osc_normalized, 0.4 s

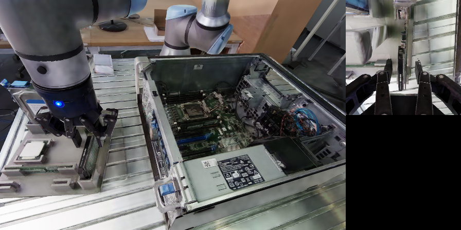R 345 443 90, 0 0 -100, -98 20 0, 42. Camera 267 689 418, -28 -63 -72, -95 28 12

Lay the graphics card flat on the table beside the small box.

[-0.003, 0.002, -0.019, -0.002, 0.002, -0.014, 0.95]
